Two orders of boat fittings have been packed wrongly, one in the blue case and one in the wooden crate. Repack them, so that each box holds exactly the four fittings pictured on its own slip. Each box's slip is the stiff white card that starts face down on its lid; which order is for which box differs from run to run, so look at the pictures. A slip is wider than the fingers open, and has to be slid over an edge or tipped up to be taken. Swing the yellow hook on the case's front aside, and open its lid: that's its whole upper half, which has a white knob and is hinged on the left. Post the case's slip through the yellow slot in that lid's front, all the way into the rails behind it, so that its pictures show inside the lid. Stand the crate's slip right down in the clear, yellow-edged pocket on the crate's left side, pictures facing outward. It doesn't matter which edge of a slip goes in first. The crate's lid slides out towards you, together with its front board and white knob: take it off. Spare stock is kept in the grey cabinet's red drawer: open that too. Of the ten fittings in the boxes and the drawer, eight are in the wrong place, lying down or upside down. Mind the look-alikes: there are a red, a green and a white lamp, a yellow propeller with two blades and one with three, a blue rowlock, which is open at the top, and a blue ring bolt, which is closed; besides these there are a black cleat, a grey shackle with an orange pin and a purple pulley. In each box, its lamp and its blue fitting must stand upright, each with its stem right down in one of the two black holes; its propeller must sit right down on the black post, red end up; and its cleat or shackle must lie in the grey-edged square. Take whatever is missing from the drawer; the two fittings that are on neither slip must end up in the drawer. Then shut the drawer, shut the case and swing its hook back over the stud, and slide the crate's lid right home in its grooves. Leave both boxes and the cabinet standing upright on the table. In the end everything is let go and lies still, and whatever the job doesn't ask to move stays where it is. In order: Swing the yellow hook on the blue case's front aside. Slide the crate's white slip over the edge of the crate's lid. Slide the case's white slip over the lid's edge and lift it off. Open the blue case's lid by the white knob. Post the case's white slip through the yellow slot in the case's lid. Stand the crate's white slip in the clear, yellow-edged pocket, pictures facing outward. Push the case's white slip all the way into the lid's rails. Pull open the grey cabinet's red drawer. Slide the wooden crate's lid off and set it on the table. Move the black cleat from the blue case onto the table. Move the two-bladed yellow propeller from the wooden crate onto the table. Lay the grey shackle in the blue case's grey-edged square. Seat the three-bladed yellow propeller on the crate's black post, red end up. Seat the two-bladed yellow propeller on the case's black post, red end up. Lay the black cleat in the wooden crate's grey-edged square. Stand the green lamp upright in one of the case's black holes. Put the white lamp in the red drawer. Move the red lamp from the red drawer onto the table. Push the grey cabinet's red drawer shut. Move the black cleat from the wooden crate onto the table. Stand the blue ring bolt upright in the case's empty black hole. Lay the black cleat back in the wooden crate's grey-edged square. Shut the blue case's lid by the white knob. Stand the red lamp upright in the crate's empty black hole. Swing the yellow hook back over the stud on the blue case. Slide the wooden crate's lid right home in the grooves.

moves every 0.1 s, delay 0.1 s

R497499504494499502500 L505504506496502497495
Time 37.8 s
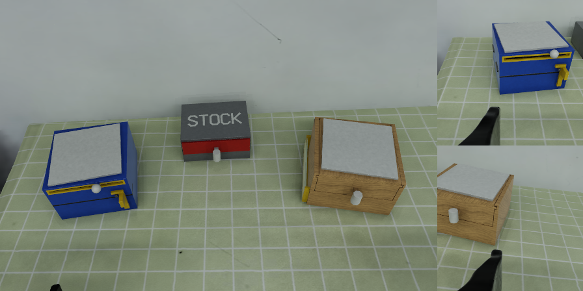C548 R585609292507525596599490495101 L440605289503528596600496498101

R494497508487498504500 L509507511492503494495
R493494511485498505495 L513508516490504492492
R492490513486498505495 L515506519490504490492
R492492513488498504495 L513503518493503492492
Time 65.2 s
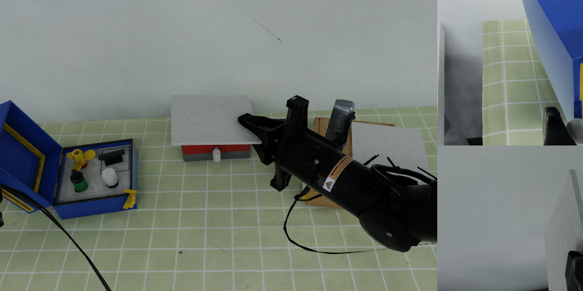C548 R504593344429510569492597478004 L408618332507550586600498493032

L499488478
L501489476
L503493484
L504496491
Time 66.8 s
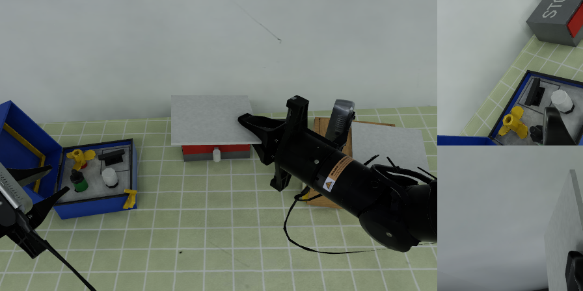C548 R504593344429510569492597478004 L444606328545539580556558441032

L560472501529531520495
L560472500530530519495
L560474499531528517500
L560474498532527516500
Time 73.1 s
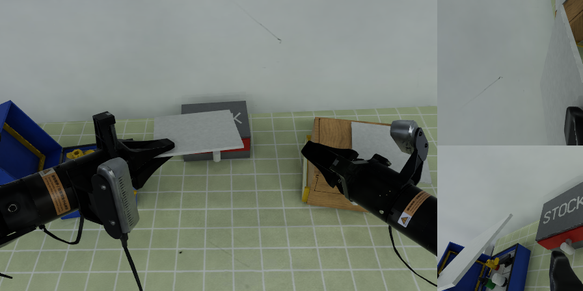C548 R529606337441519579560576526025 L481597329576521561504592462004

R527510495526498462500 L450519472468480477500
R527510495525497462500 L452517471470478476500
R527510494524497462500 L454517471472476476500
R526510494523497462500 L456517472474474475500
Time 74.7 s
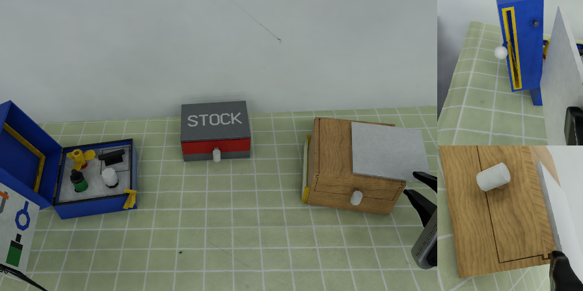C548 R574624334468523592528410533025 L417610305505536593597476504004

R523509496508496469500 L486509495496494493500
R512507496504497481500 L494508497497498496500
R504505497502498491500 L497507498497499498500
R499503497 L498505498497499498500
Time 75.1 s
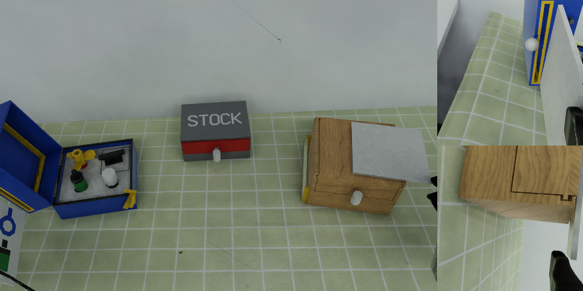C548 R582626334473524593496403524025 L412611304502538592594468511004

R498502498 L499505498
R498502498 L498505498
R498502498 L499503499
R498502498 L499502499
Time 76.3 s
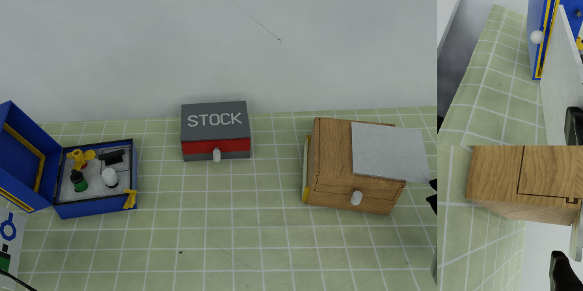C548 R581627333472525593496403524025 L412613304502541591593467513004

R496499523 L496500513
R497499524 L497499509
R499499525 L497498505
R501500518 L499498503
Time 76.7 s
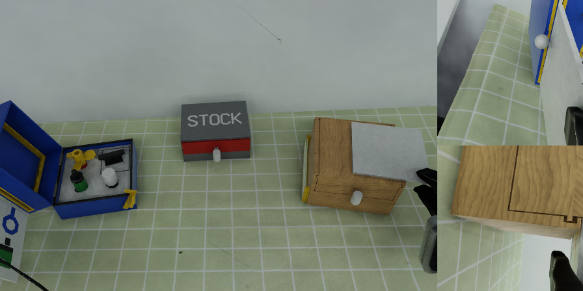C548 R579627339469525592496403525025 L411614307502541591593466514004

R503500511 L500498502
R503500506 L500498502
R503499505 L500498502
R503499505 L500499503
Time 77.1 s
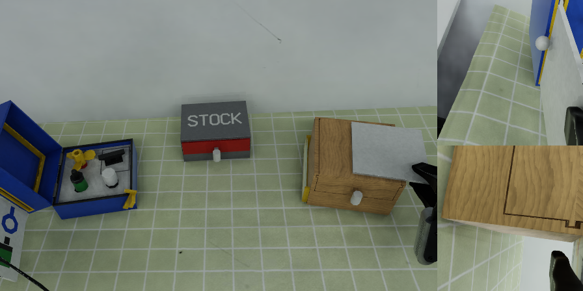C548 R578627341470525592496403525025 L411614308502541591593466514004

R503499505 L499499504
R503499504500501499475 L500499504
R502499502500501500475 L500499503
R501499501500501500488 L501499503
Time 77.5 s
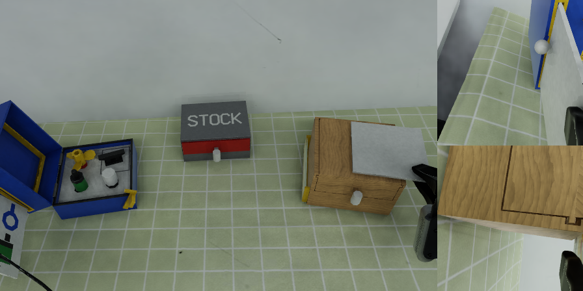C548 R579627342471525592496403525012 L411613309502541591593466513004

R501508497497501498493 L502499503
R501514495494500497495 L502498503
R501513495495500497500 L503497503
R501513495495500498500 L503496503
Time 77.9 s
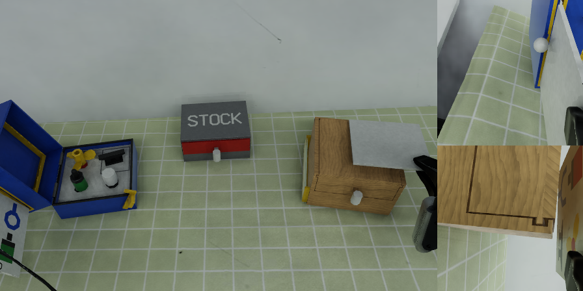C548 R579623344471519594499402519005 L411614309502541591593467514004

R501512495495500498496 L503496503
R500504496495500498496 L501497502
R500495498496500498496 L500497502
R500488500496500499496 L498498503
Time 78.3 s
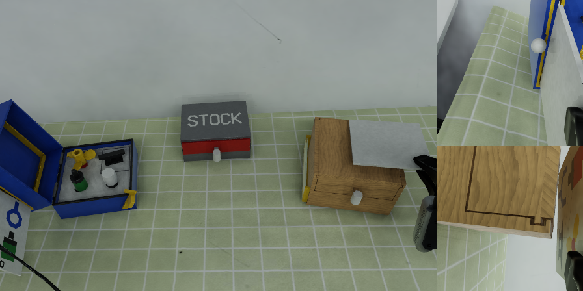C548 R579622344471520594497402520005 L412614310502542591593467514004

R500483501 L497499503
R499479501 L498500502
R498474502
R497469502502499502496
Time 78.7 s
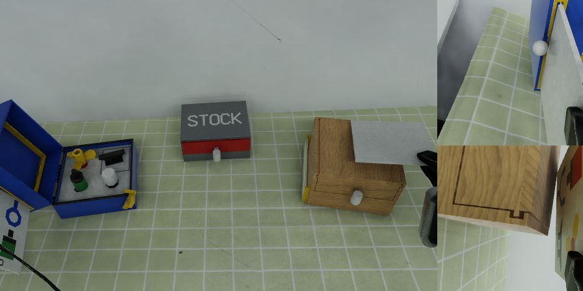C548 R579619344473527592495404527005 L411614311502541591593467513004

R497463503504499503496
R496467503506499503496
R495472504507498504496
R494476505508497504496
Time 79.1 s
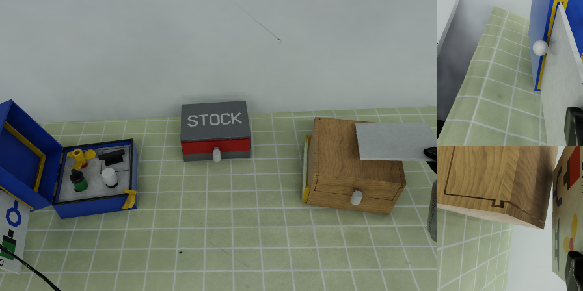C548 R580616343474532591493405532004 L411614311502541591593467513004

R494476506509497504496
R494476506509497504496
R493476506509498504496
R493477506509498504496
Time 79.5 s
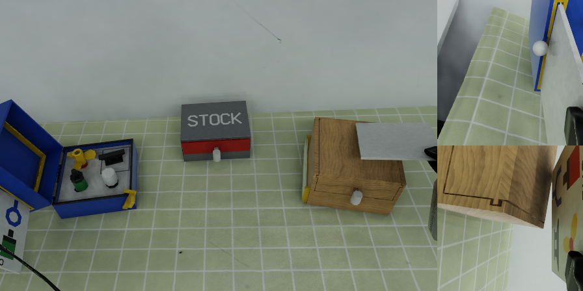C548 R580616343474533591494406532004 L411614311502541591593467513004

R494479505508498503497
R494482504507498503497
R495484504506498503497
R496488503505499502497
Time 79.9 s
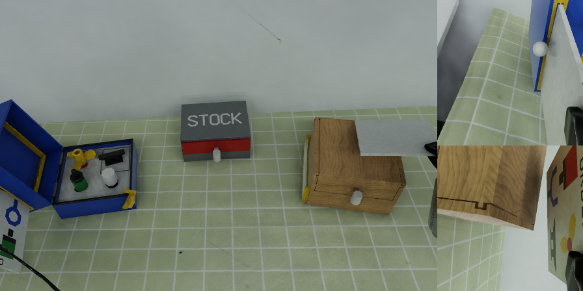C548 R579613343473529592495404529004 L411614311502541591593467513004

R498493502503499501497
R500497501
hold
hold
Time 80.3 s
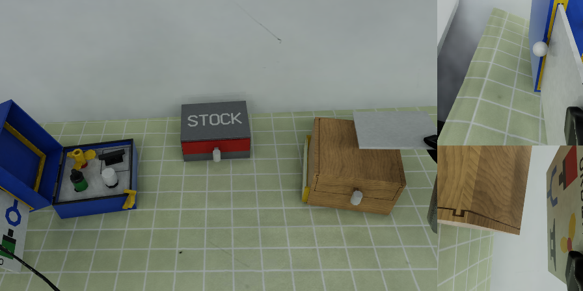C548 R578610344471525592496403525004 L411614311502541591593467513004

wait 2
R506500507500504511497 L500502502500502501497
R511499515501507522497 L499504504
R512498524500510533497 L499504503
R512498529499511539497 L500503502
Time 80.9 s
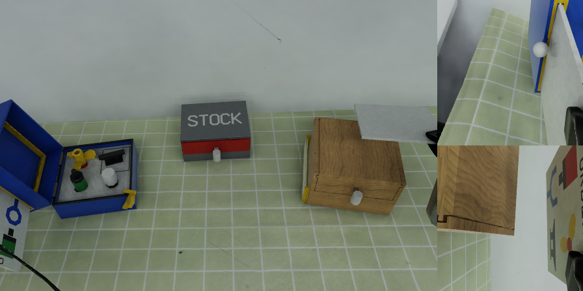C548 R579610347472520594509403524004 L411614311502541591594467512004

R498495533495509541497 L500502501
R484494535492506542497
R460492533486502537497
R443492530481499532497
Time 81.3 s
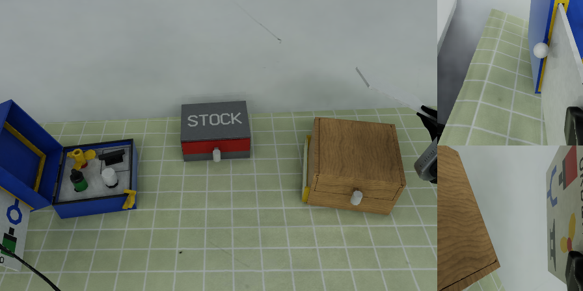C548 R576606358473512596551418525004 L411614312503540592594467512004

R434492521476499524497 L500501502
R432491514474500519497 L499500505498501500497
R439489504473505515497 L499500506
R445485497474508512497 L498500507
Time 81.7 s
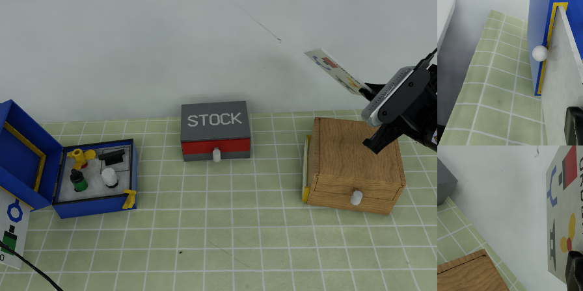C548 R553602364466526591570442542004 L411614313503541591594468511004

R456486491476511509497 L499499508497501499497
R465488489477513508497 L498498509496501499497
R473491484476517508497 L498498510495501498497
R478493481474520509497 L498497511495501499497
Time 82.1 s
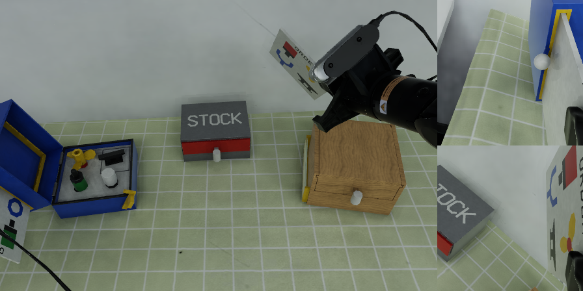C548 R536596362472544585580462546004 L410613316504543590594468511004

R486499479472526510497 L498497512495501499497
R492505477471529509497 L498497512495501499497
R498520479470532509497 L498498514497501499497
R503531480469533507497 L498499517
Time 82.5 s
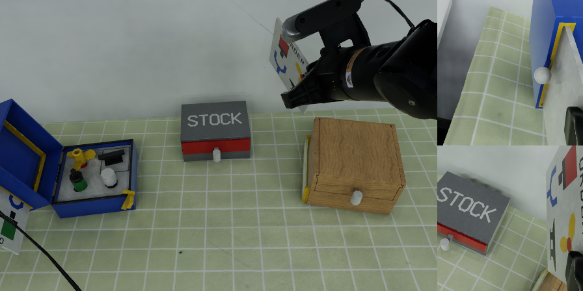C548 R530591356488564576594483529004 L409612320506547588594467511004

R507540482470534506497 L498500519
R509544484470535505497 L498500520
R510544487474531504497 L499500513
R510541489477526502497 L500500506
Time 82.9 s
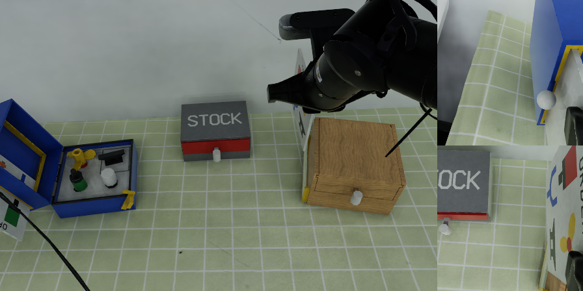C548 R530600351506584554600495495004 L408612326507548588594467511004

R507528491485516500497
R506517494491508499497
R505509495495503498497
R504506497497502498497
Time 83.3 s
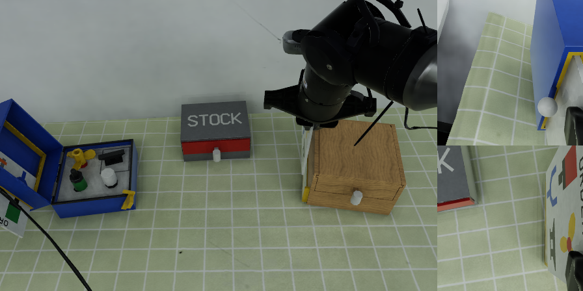C548 R531607350513591541598496479004 L408612327506548588594467511004

R504506497497501498497
R504507497497501498497
R503506497497501498497
R502504498
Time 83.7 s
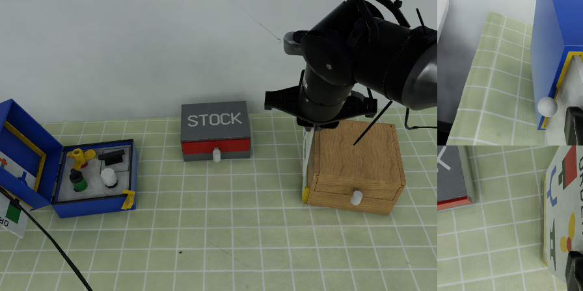C548 R532608349513591540597495478004 L408612327506548587594467511004

R501502499
hold
hold
hold
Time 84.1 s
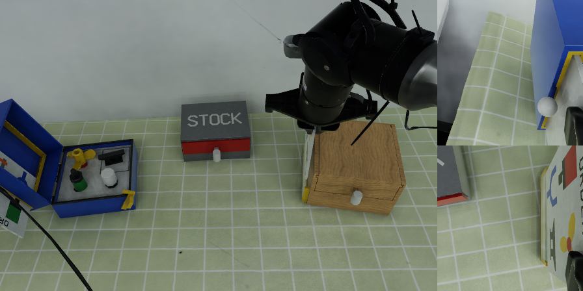C548 R532609349515591538597494478004 L408612327506548587594467511004

R502503500 L500500500500500500517
R505505500 L500500500500500500517
R506508500501501500497 L500500499500500500511
R507509500
R504504500 L499495490
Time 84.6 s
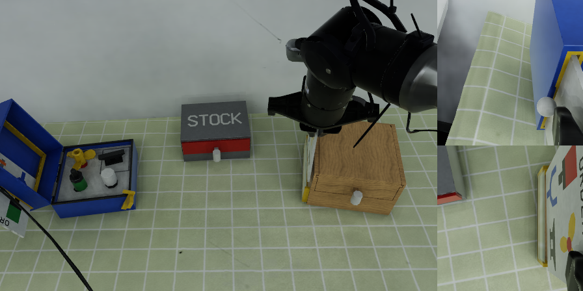C548 R533611349515592537597493477004 L408612327506548587594467511019

R503499501 L498491481
R502495501 L500489475
R502495500 L502492473
R502498500 L504496481
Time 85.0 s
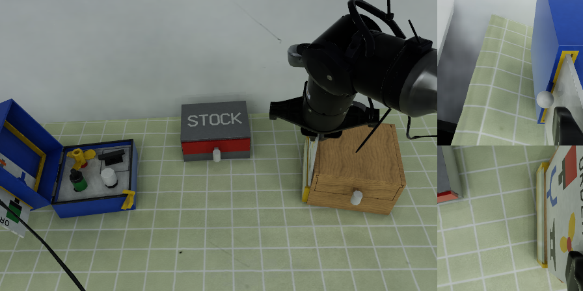C548 R534613349515592536597493477004 L407609323505548588594468512019

R502501501 L504500489
R501503501 L507513495499501499494
R501504501 L509525497498501499494
R501505502 L511534499498501499491
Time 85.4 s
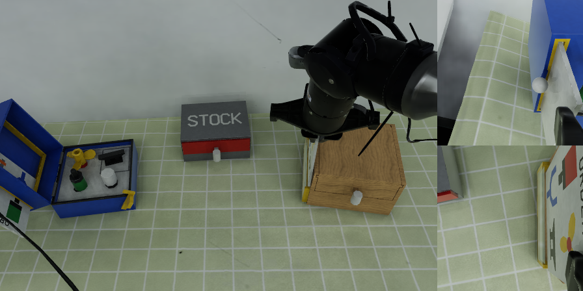C548 R534614348515592537597494476004 L408609319506548588594467511016

R501505502 L511539500498501499494
R502504504 L510538500498501500491
R503503506 L509536500499501500494
R503502506 L507522500
